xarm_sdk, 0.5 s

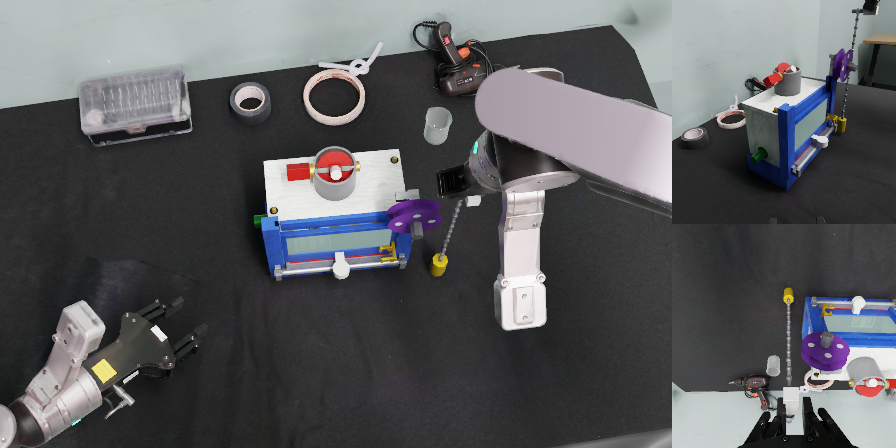R 464 -143 304, 28 -1 -96, 3 100 0, 14. L 438 204 115, 56 -77 -31, -81 -59 0, 35. Camera 88 58 1110, 41 -6 -91, -14 -99 0
right.set_servo_cartesian([463.8, -143.2, 304.5, 179.8, 16.1, 178.1])
right.set_gripper_position(167)
left.set_servo_cartesian([438.0, 203.9, 115.1, -179.6, -72.1, -54.2])
left.set_gripper_position(430)

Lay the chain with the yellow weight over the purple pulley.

right.set_servo_cartesian([464.9, -83.3, 282.5, 179.9, 16.1, 178.1])
right.set_gripper_position(0)
left.set_servo_cartesian([437.9, 203.9, 115.0, -179.5, -72.0, -54.4])
left.set_gripper_position(441)
